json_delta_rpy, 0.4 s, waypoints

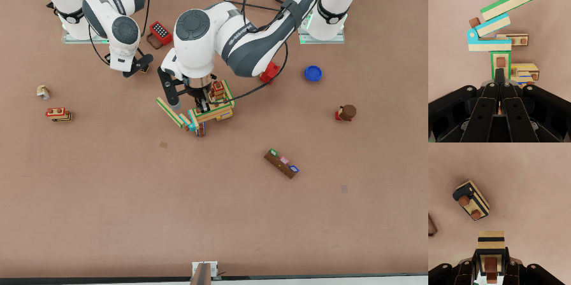R 211 -312 117, -40 -30 -87, 63 -78 -2, 32. L 488 -11 242, 0 1 -100, -94 -33 0, 1. Camera 885 16 1050, -32 2 -95, 1 100 2

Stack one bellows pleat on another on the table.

{"right": {"position": {"x": -5.4, "y": 38.2, "z": -1.9}, "rotation": {"roll": -1.0, "pitch": -1.0, "yaw": 22.7}, "grip": 0.00}, "left": {"position": {"x": 0.1, "y": -0.2, "z": 0.0}, "rotation": {"roll": 0.0, "pitch": -0.1, "yaw": 0.1}, "grip": 0.00}}
